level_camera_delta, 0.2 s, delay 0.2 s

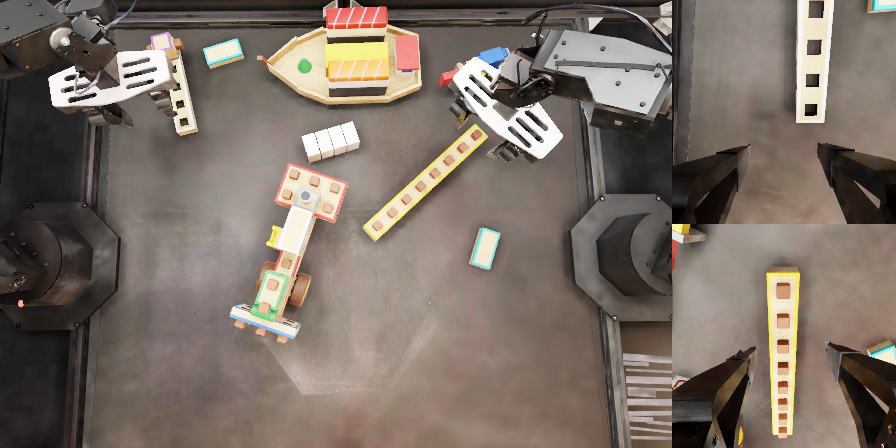R 213 596 211, 2 100 2, 70 0 -71, 53. L -283 600 243, 2 100 2, 97 -2 24, 52. Camera 697, 0 99 13, 100 0 0

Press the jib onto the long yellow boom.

R508514511497506504501 L495506499498500501501
